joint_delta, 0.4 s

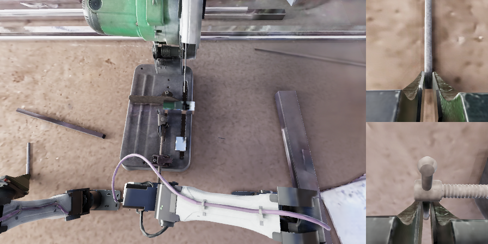R joints 86 100 72 -48 0 -2, 24 25 67, 1 24 -97, 100 -3 0, 8. L joints 101 97 41 -27 60 80, 81 585 19, 84 22 -49, 27 -96 2, 10. Camera 56 -31 738, 33 1 -94, 1 -100 -1

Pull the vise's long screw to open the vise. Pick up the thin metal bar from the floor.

R570503503499517568492 L483419558370518498490
